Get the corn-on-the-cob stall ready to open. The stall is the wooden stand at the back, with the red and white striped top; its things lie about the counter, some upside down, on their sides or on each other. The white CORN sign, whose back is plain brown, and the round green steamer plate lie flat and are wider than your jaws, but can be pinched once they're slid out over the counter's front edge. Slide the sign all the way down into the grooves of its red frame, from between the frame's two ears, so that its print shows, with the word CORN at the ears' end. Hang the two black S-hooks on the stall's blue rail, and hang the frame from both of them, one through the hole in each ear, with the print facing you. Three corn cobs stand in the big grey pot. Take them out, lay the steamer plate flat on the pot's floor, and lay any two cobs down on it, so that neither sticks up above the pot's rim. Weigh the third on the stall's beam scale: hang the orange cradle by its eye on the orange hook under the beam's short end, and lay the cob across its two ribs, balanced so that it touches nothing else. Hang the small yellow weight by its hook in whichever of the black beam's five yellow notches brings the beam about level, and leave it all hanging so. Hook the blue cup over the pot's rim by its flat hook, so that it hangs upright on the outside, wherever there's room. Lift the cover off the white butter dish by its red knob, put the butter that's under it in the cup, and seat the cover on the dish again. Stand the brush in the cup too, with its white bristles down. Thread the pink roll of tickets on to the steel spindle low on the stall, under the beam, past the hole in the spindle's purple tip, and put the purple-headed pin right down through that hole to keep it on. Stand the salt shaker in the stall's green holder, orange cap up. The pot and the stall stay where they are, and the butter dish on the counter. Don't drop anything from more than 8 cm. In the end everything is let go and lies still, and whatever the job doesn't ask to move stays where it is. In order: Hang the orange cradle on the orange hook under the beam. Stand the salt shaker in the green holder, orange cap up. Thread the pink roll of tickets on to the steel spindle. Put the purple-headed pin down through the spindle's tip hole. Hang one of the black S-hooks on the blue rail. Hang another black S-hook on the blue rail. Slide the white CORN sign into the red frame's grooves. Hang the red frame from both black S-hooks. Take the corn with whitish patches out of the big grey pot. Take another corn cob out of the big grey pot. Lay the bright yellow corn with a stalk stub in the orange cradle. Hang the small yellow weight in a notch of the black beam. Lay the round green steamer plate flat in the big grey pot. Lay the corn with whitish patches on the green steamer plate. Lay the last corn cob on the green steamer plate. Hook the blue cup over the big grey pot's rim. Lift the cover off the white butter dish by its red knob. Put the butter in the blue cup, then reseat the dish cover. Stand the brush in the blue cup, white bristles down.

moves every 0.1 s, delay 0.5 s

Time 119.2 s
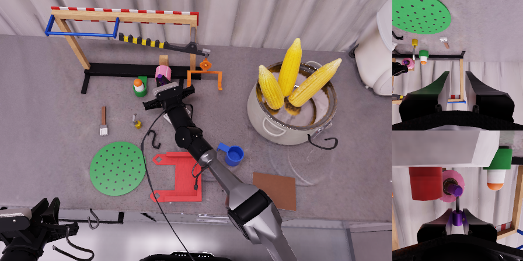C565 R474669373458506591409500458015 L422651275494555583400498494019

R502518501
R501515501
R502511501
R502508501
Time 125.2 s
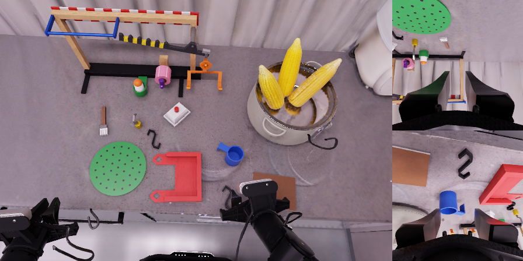C565 R534667282482575564402492481051 L422651275494555583400498494019

R502520499495500494500
R501512499497500496500
R501506500
R501502500
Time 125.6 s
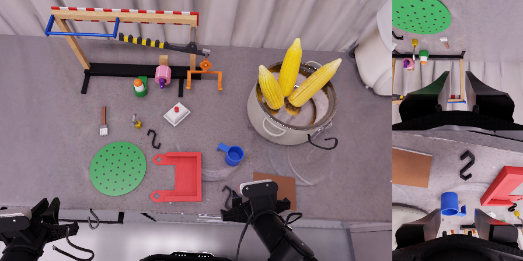C565 R535668282483576563402494481051 L422651275494555583400498494019

hold
hold
hold
R506505496496495499500
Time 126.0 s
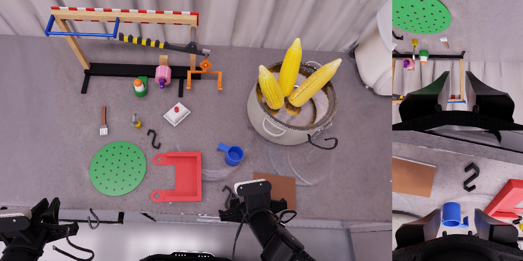C565 R535673281488579560402499481051 L422651275494555583400498494019

R512510493492491498500
R516512490490486498500
R515509489491484500500
R514507488494483502500
R513507487495483503500
R513507485497483503500
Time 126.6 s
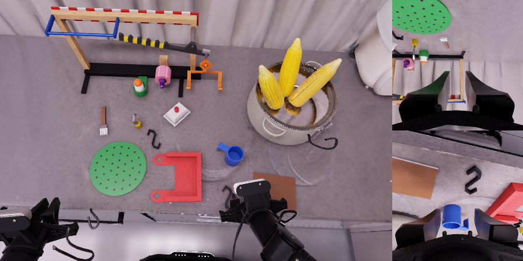C565 R537676280488582555403501477051 L422651275494555583400498494019

R513506485498483504500
R511506484500482505500
R508505483502482506500
R503504484505482508500
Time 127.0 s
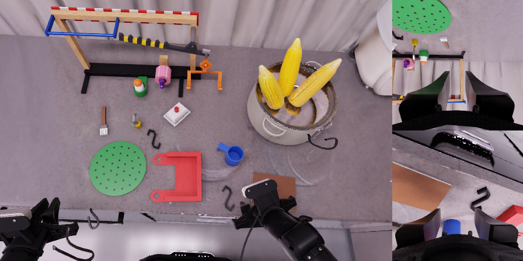C565 R544679276480588544408500460051 L422651275494555583400498494019

R498503485506483510500
R494504490507486511500
R491506494507489511500
R490509499505494509500
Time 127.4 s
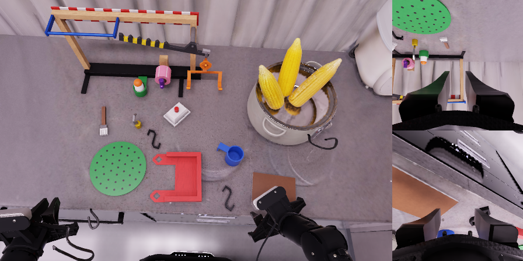C565 R550682272473588538417499444051 L422651275494555583400498494019

R490509502503499507500
R491508504501502507500
R492507504500503507500
R491507503499503507500
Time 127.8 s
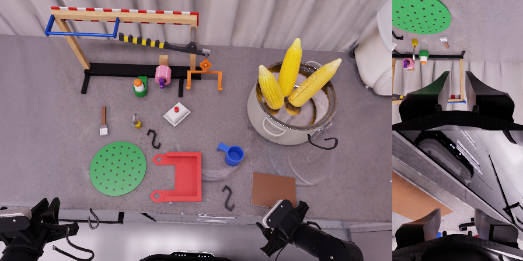C565 R552685268462584538430500428051 L422651275494555583400498494019

R491507503499504507500
R491504503498504507500
R491504502498503507500
R491505502498503507500
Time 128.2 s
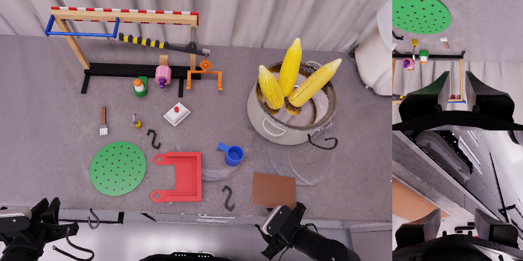C565 R552688268459582540435504424051 L422651275494555583400498494019

R491504501498503507500
R491502501498504507500
R491500500498503507500
R491499500497503507500
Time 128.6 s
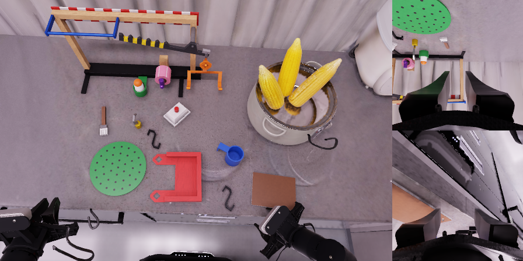C565 R552691268459581541435505425051 L422651275494555583400498494019

R491499500497503507500
R491498500497503507500
R492498500498503506500
R494498500498502504500
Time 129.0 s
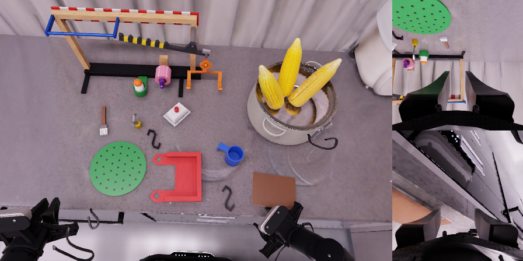C565 R552692269459581542435506425051 L422651275494555583400498494019

R496499499
R498500499499501502460
R499499499500501501460
R499500499500500501464
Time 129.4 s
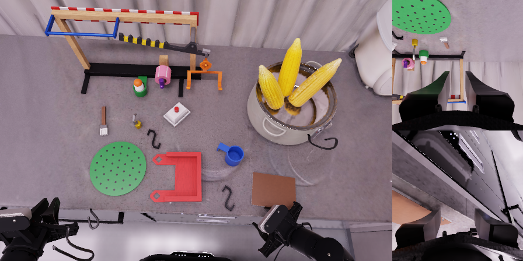C565 R551692269458580542433503426051 L422651275494555583400498494019

R500500499500500500483
hold
hold
hold
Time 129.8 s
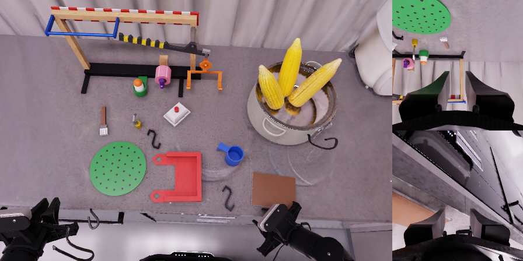C565 R550692269456579542432501427028 L422651275494555583400498494019

hold
hold
hold
hold
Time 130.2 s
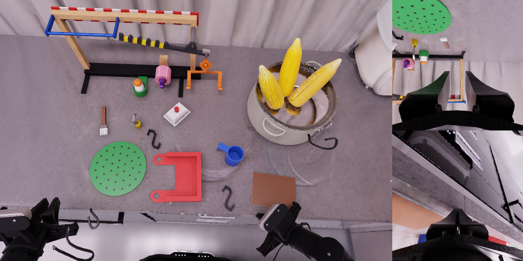C565 R550692269456579542432501427000 L422651275494555583400498494019

hold
R500501500499499500540
R500501500499499500540
R500500500500500500540
R501499501501500499522
R501499501501500499508
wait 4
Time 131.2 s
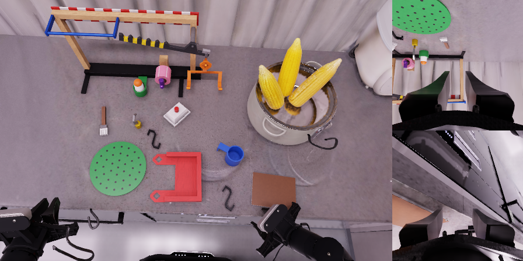C565 R550692269455579541432500427049 L422651275494555583400498494019

R501493501
R502486500
R502474499501501501500
R501466498
R504462493
R506462488
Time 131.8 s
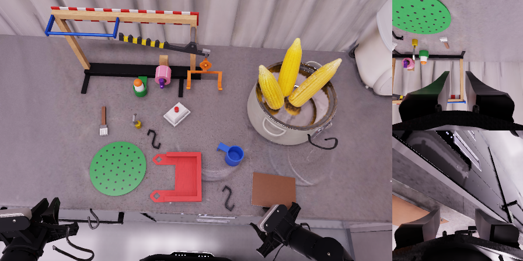C565 R550692269456580541432500427053 L422651275494555583400498494019

R504474490
R502487494
R501494500
R500496502
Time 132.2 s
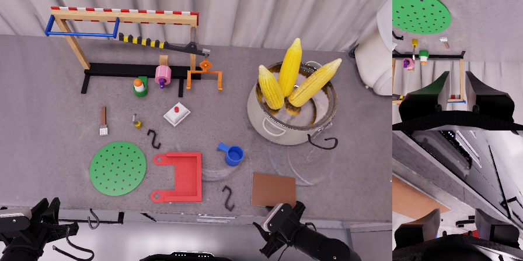C565 R551685268456579542432501427053 L422651275494555583400498494019

R500496503
R500496503
R500497502
R499498502
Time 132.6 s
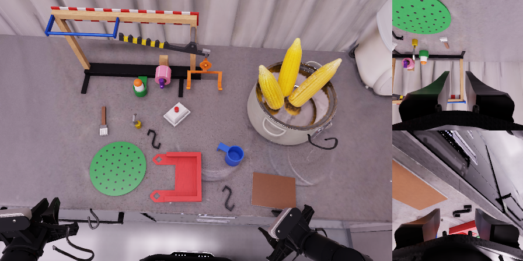C565 R552677265456580541432500426053 L422651275494555583400498494019

R499498501
R499499501
hold
hold
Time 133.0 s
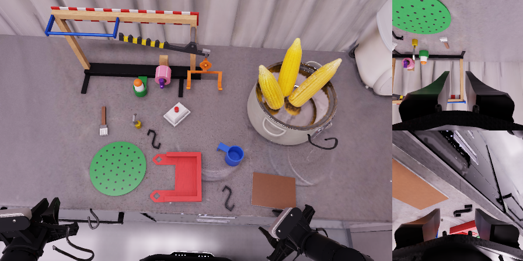C565 R552677265456580541432501427053 L422651275494555583400498494019

hold
hold
hold
R503508493495497494500
R506515486490495489500
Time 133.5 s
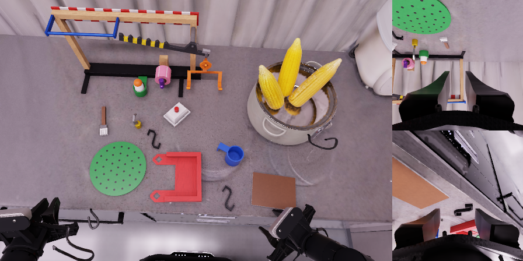C565 R552676265456579542432501427053 L422651275494555583400498494019

R509518483488494486500
R511518483488494486500
R509513489492496490500
R506508494496497494500
R504505497498498496500
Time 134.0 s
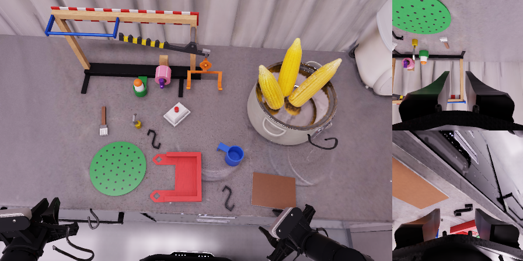C565 R552677265457581540432501426053 L422651275494555583400498494019

R503504498498498497500
R503504498498499497500
R503503499498499497500
R502503499
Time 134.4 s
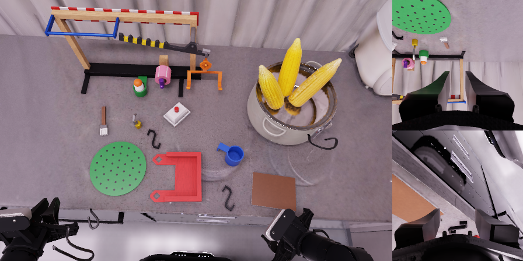C565 R554681260464589530436500423053 L422651275494555583400498494019

R502502499
hold
hold
hold
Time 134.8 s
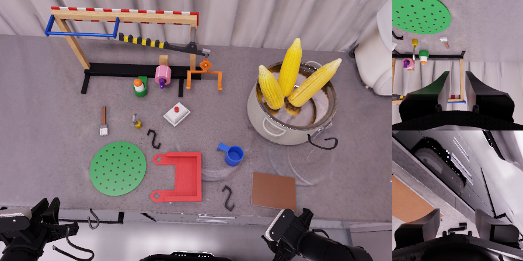C565 R555681260465589529436500423053 L422651275494555583400498494019

R501500502501492498500
R503500505502484496500
R504500507502477495500
R504499508503475496500
